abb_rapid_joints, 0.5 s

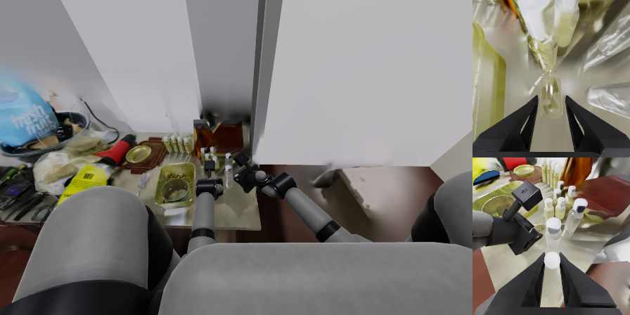R joints 4 16 -32 -106 -5 37 -20, 517 52 112, 52 60 -61, 76 -66 0, 24. L joints 15 -6 0 -97 -11 47 -2, 541 168 18, 61 3 -79, 4 -100 -1, 47. Torso joints 720. Base. Camera 64 58 706, 69 0 -72, 0 -100 0
T_ROB_R: MoveAbsJ [4.0,16.3,-32.0,-106.0,-4.8,37.1,-20.2], vmax, fine, tool0;
T_ROB_R: g_MoveTo 24.1;
T_ROB_L: MoveAbsJ [14.9,-6.1,0.4,-97.2,-11.5,47.2,-1.8], vmax, fine, tool0;
T_ROB_L: g_MoveTo 47.2;
Set_torso [720.0];
Set_base [0.0,0.0,0.0];

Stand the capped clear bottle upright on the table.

T_ROB_R: g_MoveTo 19.7;
T_ROB_L: MoveAbsJ [14.8,-6.6,0.8,-96.7,-11.5,46.4,-1.8], vmax, fine, tool0;
T_ROB_L: g_MoveTo 31.6;
Set_base [-0.2,0.1,0.0];
